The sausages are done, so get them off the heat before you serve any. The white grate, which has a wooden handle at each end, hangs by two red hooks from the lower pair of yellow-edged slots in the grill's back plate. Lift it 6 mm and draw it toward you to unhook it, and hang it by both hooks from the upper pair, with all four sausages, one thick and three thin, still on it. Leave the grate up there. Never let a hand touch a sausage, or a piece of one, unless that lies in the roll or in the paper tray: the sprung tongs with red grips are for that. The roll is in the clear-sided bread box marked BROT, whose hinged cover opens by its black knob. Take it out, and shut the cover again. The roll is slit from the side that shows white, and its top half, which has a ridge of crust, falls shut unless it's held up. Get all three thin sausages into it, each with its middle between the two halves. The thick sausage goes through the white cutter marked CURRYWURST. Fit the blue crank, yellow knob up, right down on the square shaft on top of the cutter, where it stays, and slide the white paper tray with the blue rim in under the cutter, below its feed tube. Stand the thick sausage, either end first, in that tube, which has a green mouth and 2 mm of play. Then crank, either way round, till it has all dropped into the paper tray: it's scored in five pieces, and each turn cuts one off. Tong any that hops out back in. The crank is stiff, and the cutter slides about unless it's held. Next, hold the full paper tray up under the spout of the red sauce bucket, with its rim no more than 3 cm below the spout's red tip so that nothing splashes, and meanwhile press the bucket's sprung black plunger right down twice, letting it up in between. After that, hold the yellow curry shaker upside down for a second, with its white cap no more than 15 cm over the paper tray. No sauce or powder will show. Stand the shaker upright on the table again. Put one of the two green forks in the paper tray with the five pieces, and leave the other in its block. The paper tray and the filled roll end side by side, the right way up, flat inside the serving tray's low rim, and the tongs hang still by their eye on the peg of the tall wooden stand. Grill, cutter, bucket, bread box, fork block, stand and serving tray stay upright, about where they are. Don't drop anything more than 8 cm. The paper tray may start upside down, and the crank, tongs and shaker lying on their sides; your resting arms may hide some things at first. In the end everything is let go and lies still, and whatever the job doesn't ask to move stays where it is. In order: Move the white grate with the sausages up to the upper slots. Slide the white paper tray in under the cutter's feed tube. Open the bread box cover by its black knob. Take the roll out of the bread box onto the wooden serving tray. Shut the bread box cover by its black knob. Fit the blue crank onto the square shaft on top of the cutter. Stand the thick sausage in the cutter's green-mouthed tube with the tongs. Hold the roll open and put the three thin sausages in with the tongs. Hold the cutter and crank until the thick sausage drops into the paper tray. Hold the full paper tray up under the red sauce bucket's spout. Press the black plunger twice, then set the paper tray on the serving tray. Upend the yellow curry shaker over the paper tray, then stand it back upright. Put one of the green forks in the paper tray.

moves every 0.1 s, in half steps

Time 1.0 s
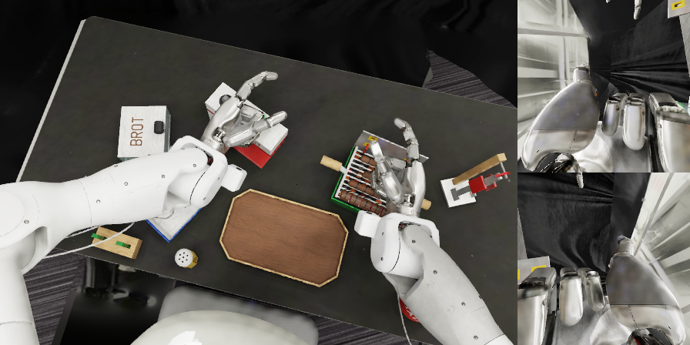C574 R560686320440475576444447437094e600659202 L513681334597480517493542590095e411647268

R511504495499498494460 L503502497503502505460
R520508491497494488460 L507502496505506511460
R524510490497494486478 L509502496505506511477
R524510490495496487493 L507502496505506511492e495504497
R524510490495494487500e509498479 L507502496505506511500e495506495
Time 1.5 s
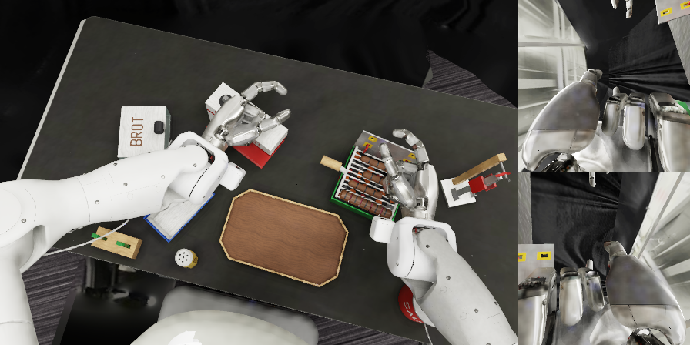C574 R565689318434484573441451436045e603656199 L515681333599489511494538592045e411645269

R515504494498496492500e504508483 L504502499503504505500
R515508492498498492500 L505502497504504507500
R520510489497494488500 L509504496505506511500
R526510490495494487500 L509504496505506513500
R524510490494494485500 L509504496505506513500
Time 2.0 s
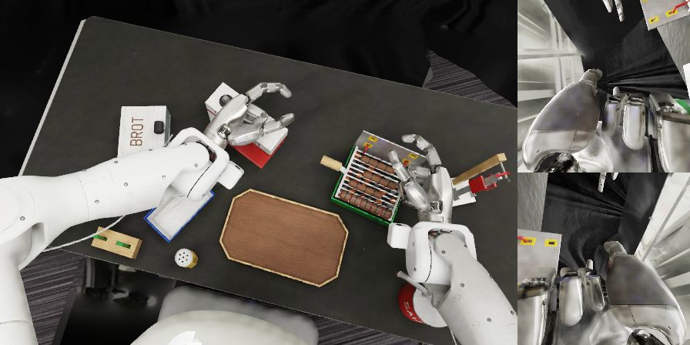C574 R571691315429493570439455435045e605655195 L517682332600498506495533594045e411644270

R519508491497494488500 L507504496505506511500e500500500
R519508491497496488500 L507504496505506511500e500500500
R522512489496494484500 L507508496505506513500
R524512488496492484500 L511506495507508513500
R524512490494494485500 L511506495507508513500
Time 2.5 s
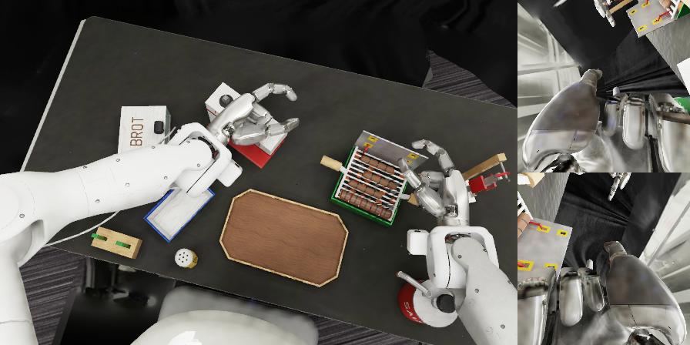C574 R576694312425505566438461432045e606652193 L520684331599510500497527596045e412641271

R515506494496496491500 L507504496504504509500
R515506492497496488500 L507506496504506509500
R520512489496494484500 L511510495506508515500
R524514488494492483500 L511508495506508517500
R520512489494492485500 L511506493505508513500
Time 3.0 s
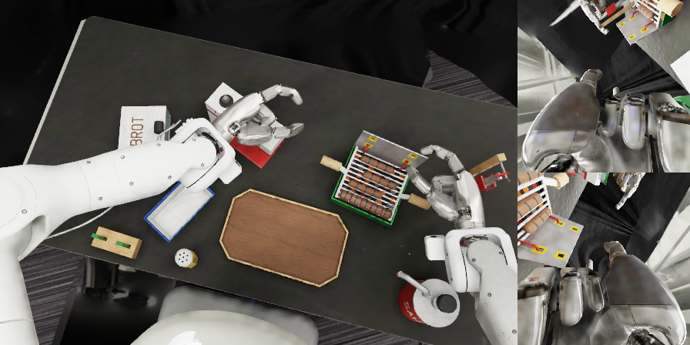C574 R581696310423517561437466430045e608649192 L522686330597522495500523597045e414638272

R520510489496494484500 L511510493507508513500
R520514489495492481500 L513512495508510517500
R522514489493492481500 L513512495509510519500
R514510490495494487500 L509508496505506513500
R514510490496494484500 L511510493505506513500
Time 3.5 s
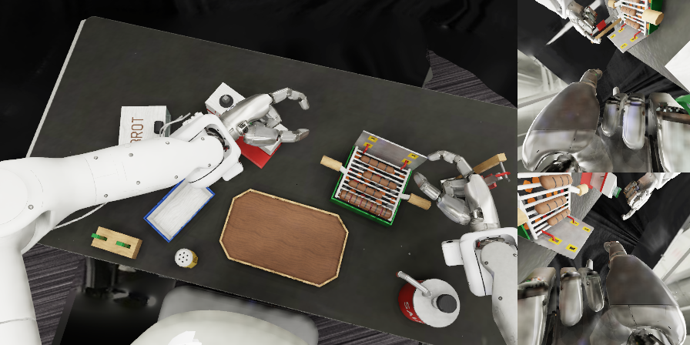C574 R586700307423533555437473427045e609646191 L525689328592537489505516599045e418635274

R518516490493492479500 L515516492509510519500
R522516489493490479500 L515516492509512519500
R518516488495490479500 L515518492509512519500
R515516486492490477500 L517520492509510520500
R516514488493490479500 L515518492509510520500
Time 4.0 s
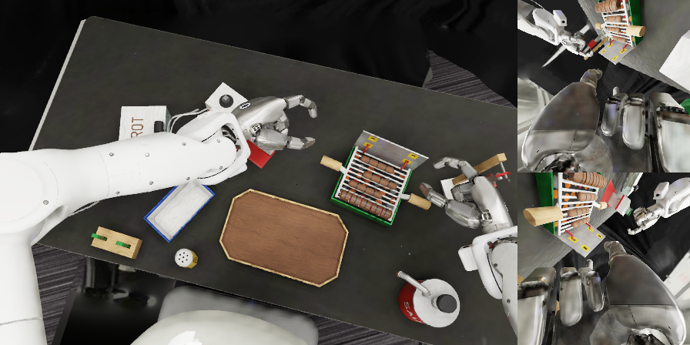C574 R591704304427552545439482423045e609643191 L529694326582555484513510599045e423631276

R514514490495492479500 L515520492509510519500
R512516489493492479500 L515520492509510519500
R512514489493490479500 L515522492509510520500
R508514490495490479500 L515522494509510519500
R506514492495492481500 L515522492508510517500
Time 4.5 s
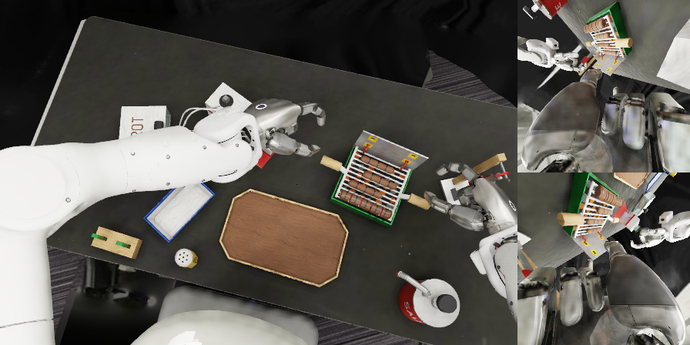C574 R593708301435567536443489419045e609641191 L532699325571568482520505598045e430628278

R506514492493492481500 L515522492509510519500
R504510493495494487500 L509514494505508513500
R503510495497494486500 L509514494505506511500
R502514493494492483500 L511522495508508515500
R501512494494492483500 L515522492508510517500
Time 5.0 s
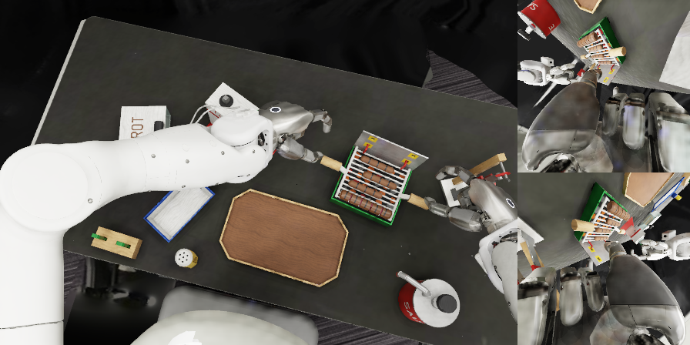C574 R594711299444578528447493415045e609639192 L535705323559579482527502596045e437627279

R501510494497494486500 L511518493505508513500
R501510494497494486500 L509516496505506511500
R501510496495494487500 L507518496505506511500
R499508496495496489500 L509516494505506511500
R499508496498496490500 L507514496504504509500
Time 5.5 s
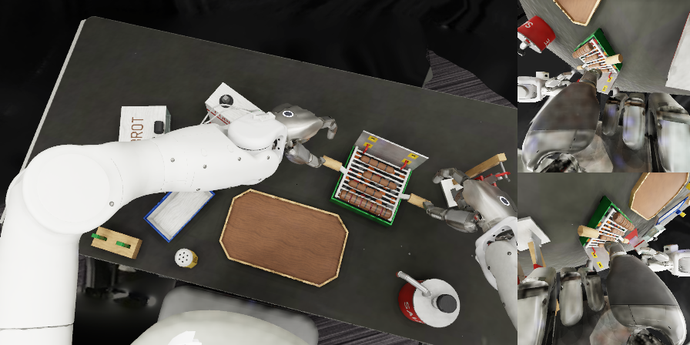C574 R594714298454586522452496413045e609637193 L538710322547586483534501594045e443626279

R501506496498496490500 L507512496504504509500
R501506496498496490500 L505512497504504509500
R500504498499498494500 L504508499
R500504498499498496500 L504508499501504504500
R500504498499496494500 L503510497501504506500
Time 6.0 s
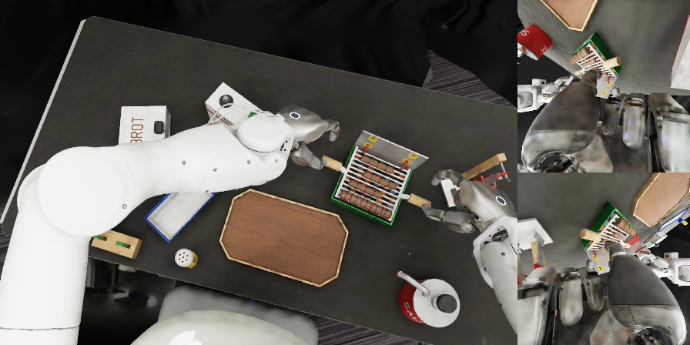C574 R594715297459589520454498411045e609637194 L539712321541590484537500593045e447627278

R500504498499498494500 L505508495501502506500
R498504499497498495500 L503508497503502503500
R500504498497498495500 L504508499503504503500
R500504498499498494500 L504508499501502506500
R500506498499498494500 L503508497501502506500
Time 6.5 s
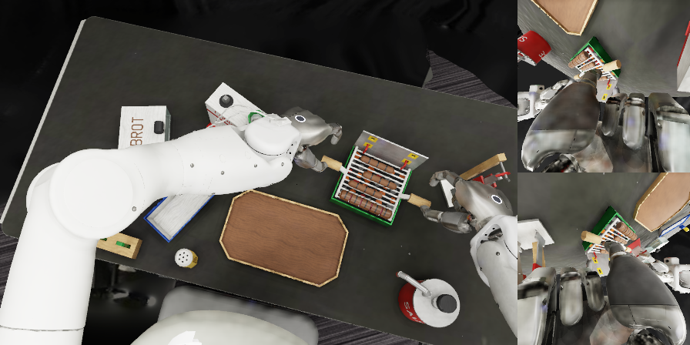C574 R594716297463591517456499410045e609636194 L540714320537592484539500592045e450627278

R500504498499498494500 L503506497
R500504498 L503506497503502503500
R500504498499498496500 L502508500503504505500
R500504498499498494500 L504508499
R500504500499498494500 L503508497501502504500
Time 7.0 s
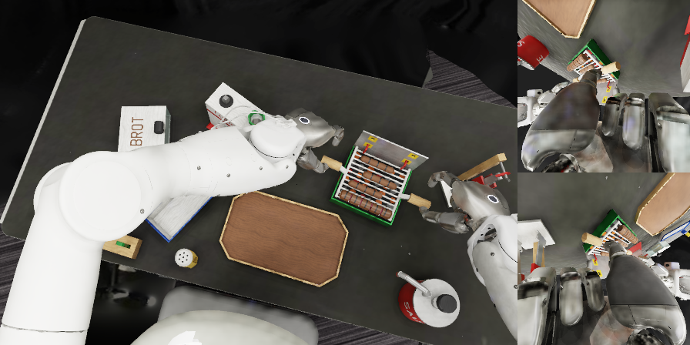C574 R593717296467593516457500410045e609636195 L541716320533593485541500591045e452627278

R500504498499498494500 L503508497501502506500
L502504500
hold
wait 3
R500508502 L503508497
R499514502 L507514496
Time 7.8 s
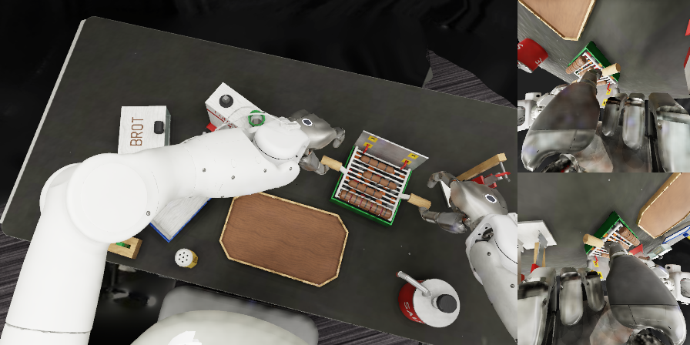C574 R593719296469594515458500409045e608636196 L542718320531594486541500591045e454628277

R496514501 L509516496
R498512500 L510514498500502500500
R499512502 L507512496
R499512502 L505510495
R498510500 L505510497
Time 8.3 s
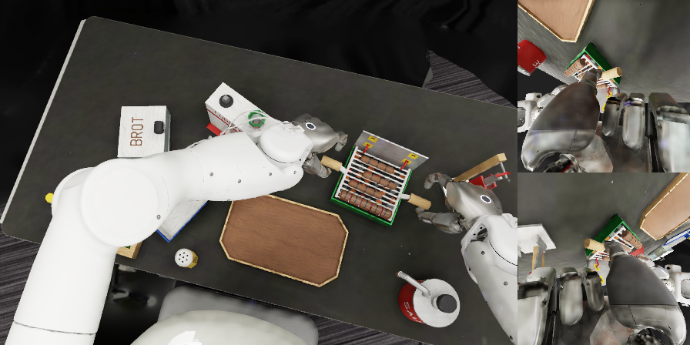C574 R593722297469594515458500409045e608637197 L544721319531594486542500591045e456631277

R498506500 L506506499
R498506500 L504506499
R498506500 L501508498
R496508501 L501508498
R497508503 L504508499
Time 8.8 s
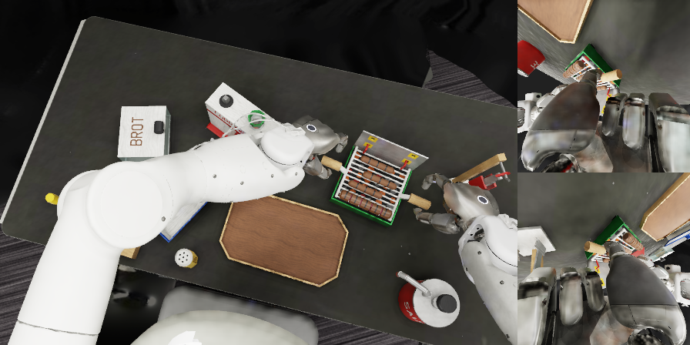C574 R593724297469594515458500409045e607638198 L544723319531594486542500591045e457633276

R499508502 L504508499
R498508500 L501508498
R496508501 L501508498e496514499
R496508501 L504508499e496516499
R498506500 L500508500
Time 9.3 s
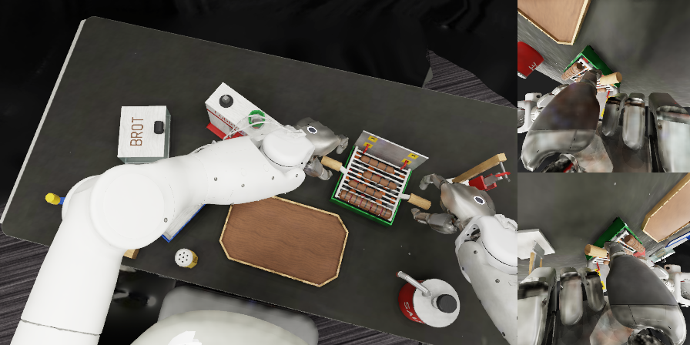C574 R592726297469594515458500409045e607639199 L545725319531594486542500591045e457636276

R498506500 L501508498
R498508500 L503508497
R498506500 L502506500
R498502500500500502486 L502502500500500498486
R499500502500500502486 L501500498500500500486
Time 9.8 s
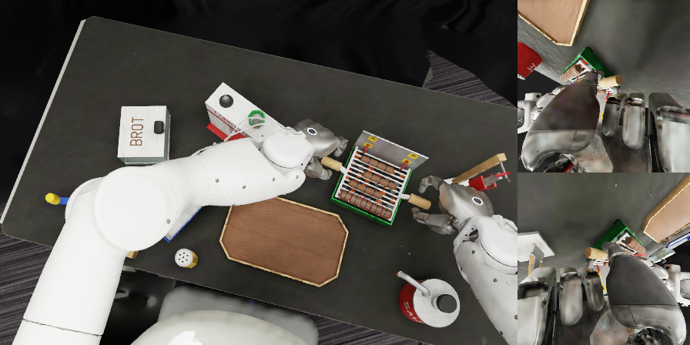C574 R592727297469594515458500409036e607640199 L545727319531594485542500591036e458637275

hold
hold
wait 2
R500500500500500500493 L500500500500502500493
R500500500500500500493 L500500500500502500493
hold
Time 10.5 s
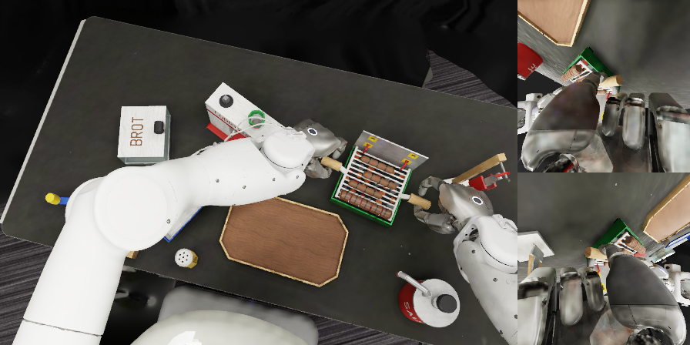C574 R592727297468594515458500409024e607640200 L545727318530594485542500591024e458637275

hold
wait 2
R500500500500500500494 L500500500500500498494
R500500500500500500494 L500500500500500498494
hold
hold
